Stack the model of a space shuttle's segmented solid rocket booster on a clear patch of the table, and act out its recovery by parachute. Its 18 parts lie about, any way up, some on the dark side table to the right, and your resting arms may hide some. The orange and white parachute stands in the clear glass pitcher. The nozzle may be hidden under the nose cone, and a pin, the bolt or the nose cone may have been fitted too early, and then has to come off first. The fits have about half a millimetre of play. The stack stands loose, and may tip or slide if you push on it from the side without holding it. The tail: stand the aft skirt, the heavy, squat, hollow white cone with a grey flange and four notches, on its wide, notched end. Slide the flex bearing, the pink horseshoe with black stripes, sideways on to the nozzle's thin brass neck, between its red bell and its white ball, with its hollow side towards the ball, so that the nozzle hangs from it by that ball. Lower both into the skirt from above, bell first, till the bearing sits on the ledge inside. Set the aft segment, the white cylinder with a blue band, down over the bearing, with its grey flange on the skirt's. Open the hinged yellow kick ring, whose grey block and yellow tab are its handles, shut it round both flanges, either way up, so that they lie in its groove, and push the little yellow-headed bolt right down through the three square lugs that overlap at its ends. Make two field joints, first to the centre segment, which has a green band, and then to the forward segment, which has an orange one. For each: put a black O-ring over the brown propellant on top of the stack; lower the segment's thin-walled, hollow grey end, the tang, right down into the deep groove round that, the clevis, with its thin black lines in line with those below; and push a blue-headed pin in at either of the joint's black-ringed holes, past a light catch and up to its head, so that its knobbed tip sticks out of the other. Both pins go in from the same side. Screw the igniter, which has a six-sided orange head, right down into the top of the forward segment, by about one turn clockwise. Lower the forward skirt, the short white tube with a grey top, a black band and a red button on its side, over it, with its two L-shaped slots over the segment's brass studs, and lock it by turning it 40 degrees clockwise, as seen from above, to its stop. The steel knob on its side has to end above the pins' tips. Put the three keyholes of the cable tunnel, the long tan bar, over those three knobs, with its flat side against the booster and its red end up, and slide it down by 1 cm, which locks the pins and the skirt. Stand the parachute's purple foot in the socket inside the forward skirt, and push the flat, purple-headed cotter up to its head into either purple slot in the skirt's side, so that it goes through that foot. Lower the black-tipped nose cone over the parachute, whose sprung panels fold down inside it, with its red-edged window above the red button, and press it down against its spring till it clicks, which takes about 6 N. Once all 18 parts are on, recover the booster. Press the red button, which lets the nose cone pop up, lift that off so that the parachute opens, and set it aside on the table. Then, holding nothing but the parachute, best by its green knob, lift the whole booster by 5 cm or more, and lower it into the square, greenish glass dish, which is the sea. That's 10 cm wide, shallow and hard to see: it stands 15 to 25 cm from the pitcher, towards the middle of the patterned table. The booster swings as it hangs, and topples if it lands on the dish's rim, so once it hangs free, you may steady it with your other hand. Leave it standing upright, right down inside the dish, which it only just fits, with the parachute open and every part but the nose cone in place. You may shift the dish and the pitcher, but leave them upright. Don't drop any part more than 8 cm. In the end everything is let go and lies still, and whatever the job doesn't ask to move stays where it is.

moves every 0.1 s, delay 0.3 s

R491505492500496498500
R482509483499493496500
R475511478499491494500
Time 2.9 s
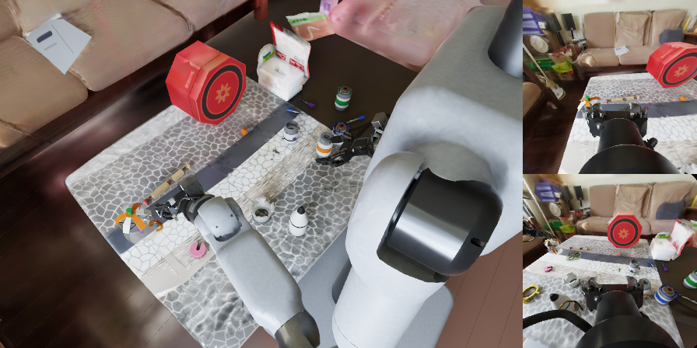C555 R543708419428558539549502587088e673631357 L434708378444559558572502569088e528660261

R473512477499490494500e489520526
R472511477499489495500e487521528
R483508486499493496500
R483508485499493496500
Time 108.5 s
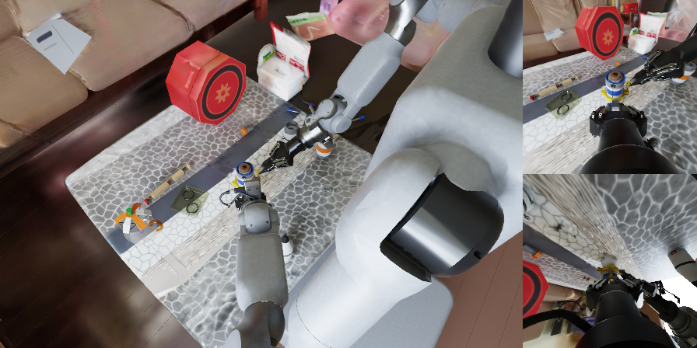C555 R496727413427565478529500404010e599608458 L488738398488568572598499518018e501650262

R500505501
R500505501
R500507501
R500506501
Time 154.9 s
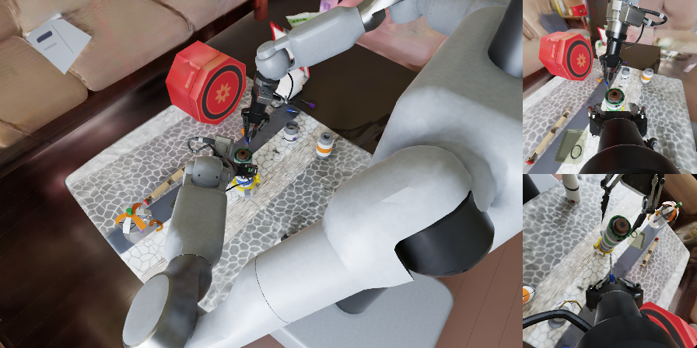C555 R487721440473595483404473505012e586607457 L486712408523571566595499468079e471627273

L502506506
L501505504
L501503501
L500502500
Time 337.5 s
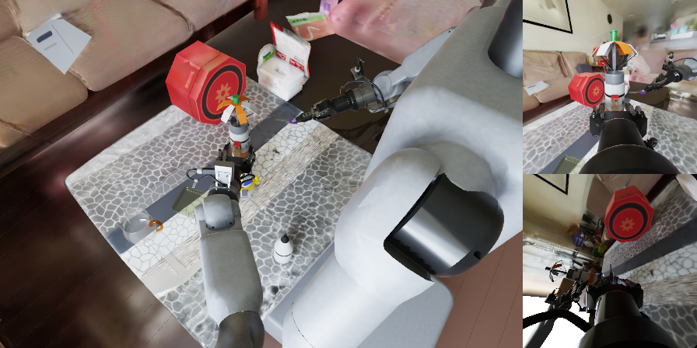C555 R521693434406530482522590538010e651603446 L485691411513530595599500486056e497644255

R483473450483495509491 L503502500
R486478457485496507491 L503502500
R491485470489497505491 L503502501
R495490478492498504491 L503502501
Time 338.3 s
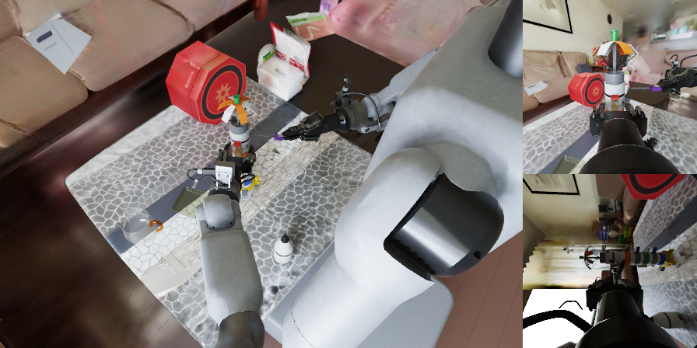C555 R510675403406501466501600502010e647615444 L485691411513530595599500486056e497644256

L502502500
L501502500
L501502500
L501502500
L501502500
L501502500
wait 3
R497500501
R495500503
R495499503
R494499504
R493499504
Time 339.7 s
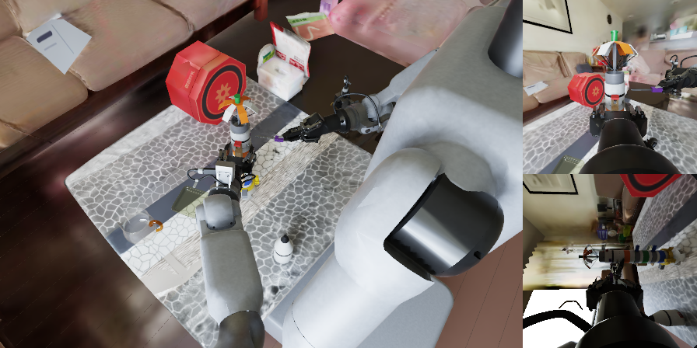C555 R510676404406502466502600501010e647615444 L485691412513529595599500486056e497644256

R494498504
R496498502
R497499501
R497499501
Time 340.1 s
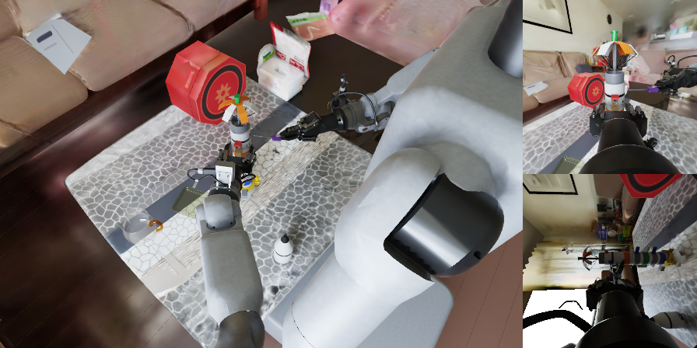C555 R509676405406502466502600501010e646616444 L485691412513529595599500486056e497644256

R497499501
R496498501
R495498501
R494498501
R493498501
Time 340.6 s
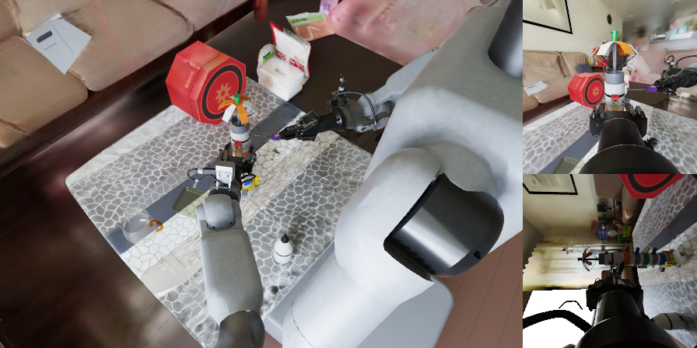C555 R508676405406502466502600501010e646616444 L485691412513529595599500486056e497644256

R493498501
R493498502
R494499501
R494499501
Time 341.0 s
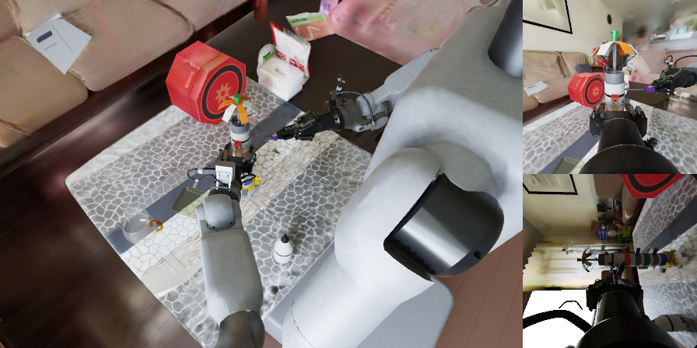C555 R506676406406502466502600501010e645617444 L485691412513529595599500486056e497644256

R495499501
R497500500
hold
hold
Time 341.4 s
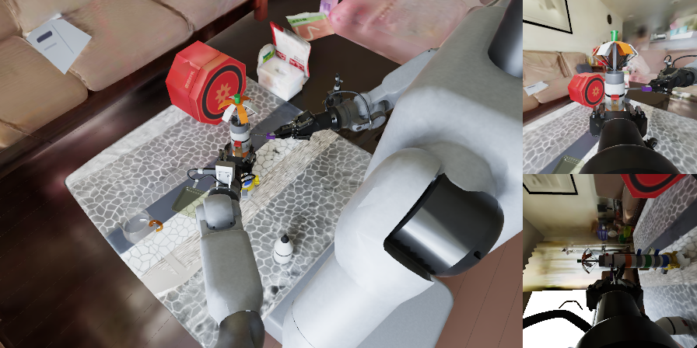C555 R505676406406502466502600501010e644618444 L485691412513529595599500486056e497644256

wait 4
R499499500
R499498501
R496498502
R494499502
R495499502
R495499502
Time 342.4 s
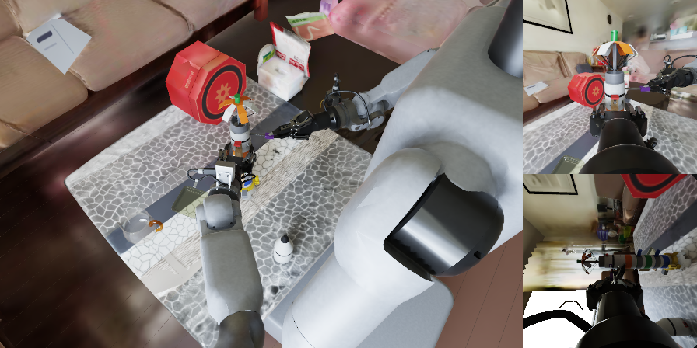C555 R503675406406502466502600502010e643618444 L485691412513529595599500486056e497645256

R493498502
R494498502
R495499502
R493499502
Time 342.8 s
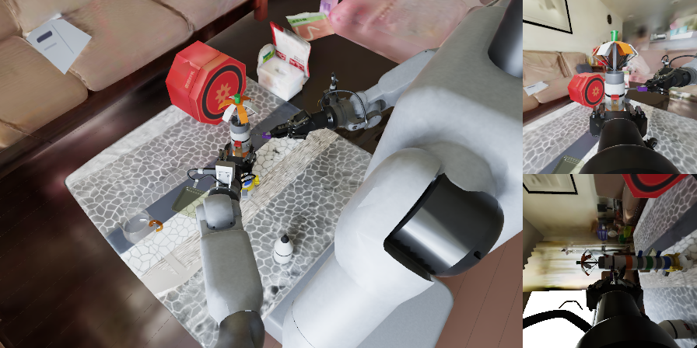C555 R501675407406502466502600502010e642619444 L485691412513529595599500486056e497645256

R494498502
R495498502
R494499502
R494498502
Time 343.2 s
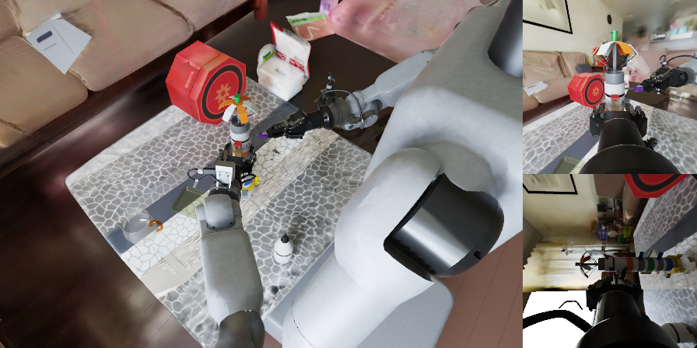C555 R499675407406502466502600502010e641621444 L485691412513529595599500486056e497645256

R494498502
R493498502
R494498502
R495498502
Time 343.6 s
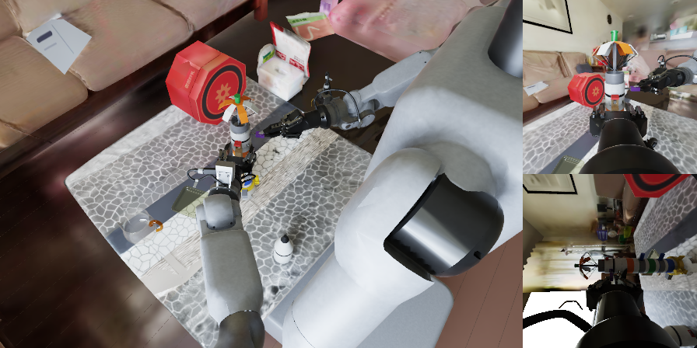C555 R497675407406502466502600502010e640622444 L485691412513529595599500486056e497645256

R493498502 L501501499
R494498502 L501501499
R494498502 L502501499
R494498502 L502501499
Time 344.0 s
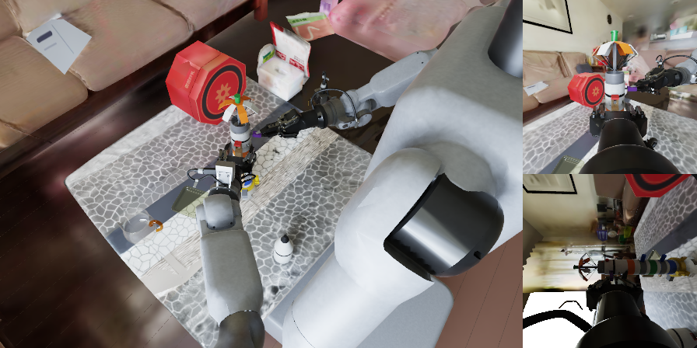C555 R495675408406502466502600502010e639623444 L485691412513529595599500486056e497645256

R495498502 L502501499
R496498502 L503501499
R497498502 L504501499
R500500500 L500500500500500500490
